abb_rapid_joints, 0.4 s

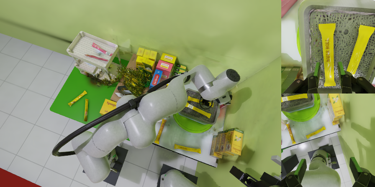R joints -14 -75 -10 -138 -9 79 -4, 149 -369 506, 25 -7 -97, -26 -96 0, 91. L joints -35 39 -12 -72 8 110 42, 534 -251 201, -2 1 -100, -100 -5 2, 41. Camera 107 26 1134, 33 12 -93, 34 -94 0
T_ROB_R: MoveAbsJ [-14.2,-74.7,-9.7,-137.8,-8.7,78.6,-3.7], vmax, fine, tool0;
T_ROB_R: g_MoveTo 90.8;
T_ROB_L: MoveAbsJ [-34.6,39.5,-12.0,-72.4,7.9,109.8,42.3], vmax, fine, tool0;
T_ROB_L: g_MoveTo 40.5;

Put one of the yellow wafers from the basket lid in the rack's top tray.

T_ROB_L: MoveAbsJ [-34.5,39.2,-12.0,-75.9,8.2,114.2,41.7], vmax, fine, tool0;
T_ROB_L: g_MoveTo 41.0;
